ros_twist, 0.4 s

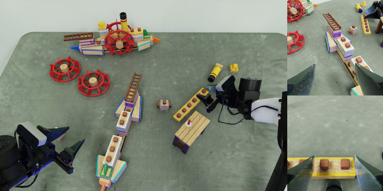R 484 -243 35, 62 62 -49, 71 -71 -1, 56. L 232 186 175, 72 -54 -44, -59 -80 1, 58. Camera -7 -8 715, 57 0 -82, 1 -100 0

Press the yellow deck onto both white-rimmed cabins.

right_twist: {linear: {x: -0.009, y: -0.007, z: 0.024}, angular: {x: 0.00, y: 0.04, z: -0.01}}
right_gripper: {position: 0.057}
left_twist: {linear: {x: 0.000, y: 0.000, z: 0.000}, angular: {x: 0.00, y: 0.00, z: 0.00}}
left_gripper: {position: 0.060}
